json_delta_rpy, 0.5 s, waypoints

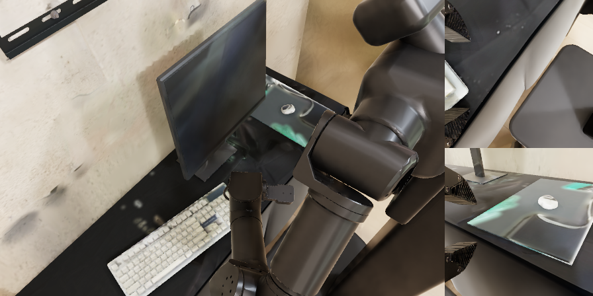R 165 -279 64, 71 41 -57, -50 -29 -82, 51. L 241 140 14, 9 -20 -98, -56 80 -21, 87. Camera -27 570 1062, 38 -44 -82, -77 -63 -2

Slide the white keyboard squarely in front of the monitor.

{"right": {"position": {"x": 0.3, "y": 0.1, "z": 0.1}, "rotation": {"roll": 0.0, "pitch": 0.1, "yaw": 0.0}}, "left": {"position": {"x": 30.3, "y": -10.2, "z": 3.2}, "rotation": {"roll": 0.1, "pitch": -0.5, "yaw": 3.7}}}
